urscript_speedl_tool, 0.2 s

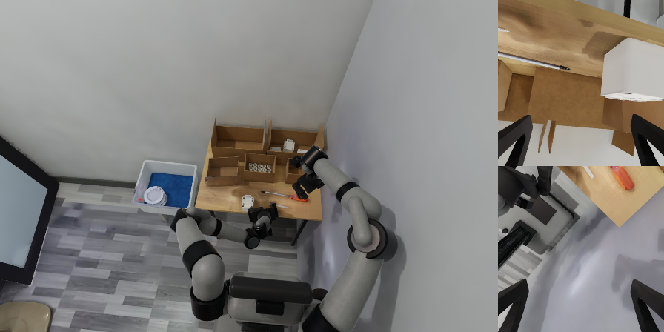R 236 915 458, 0 100 -2, 81 2 59, 89. L 71 1185 509, -8 61 79, -97 12 -19, 84. Camera 1277, 1 85 53, 100 -1 0

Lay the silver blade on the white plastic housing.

speedl(in_tool([0.000, 0.000, 0.000, 0.00, 0.00, 0.00]), a=5) # right
rq_move(2) # right
speedl(in_tool([-0.007, -0.061, 0.011, -0.13, 0.23, -0.20]), a=5) # left
rq_move(33) # left
